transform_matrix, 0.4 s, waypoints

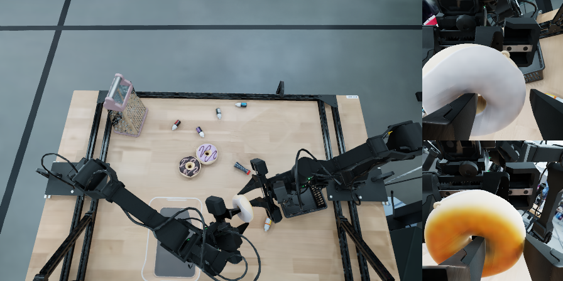R -111 -72 217, -38 93 0, 80 33 50, 30. L -159 -72 197, 52 -79 -34, -80 -31 -51, 43. Camera -295 20 1034, 41 0 -91, 1 -100 0
right matrix: -0.463 0.803 -0.376 -0.111 -0.186 0.327 0.926 -0.072 0.867 0.499 -0.003 0.217; gripper: 0.030
left matrix: -0.295 -0.803 0.517 -0.159 -0.532 -0.311 -0.787 -0.072 0.793 -0.508 -0.336 0.197; gripper: 0.043

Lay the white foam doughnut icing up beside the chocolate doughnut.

right matrix: -0.460 0.808 -0.369 -0.110 -0.179 0.323 0.929 -0.071 0.870 0.493 -0.004 0.217; gripper: 0.016
left matrix: -0.294 -0.803 0.518 -0.157 -0.527 -0.316 -0.789 -0.075 0.797 -0.505 -0.330 0.195; gripper: 0.016
